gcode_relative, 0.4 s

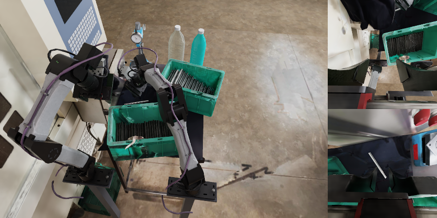R 451 104 73, 19 59 -78, 97 -22 8, 37. L 199 176 301, 47 2 -88, 2 -100 -1, 87. Camera -326 -149 956, 61 8 -79, 13 -99 0

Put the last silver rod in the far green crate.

T1 G91 G1 X0.1 Y-0.1 Z0.2 A0.0 B0.3 C-0.1 S37.6
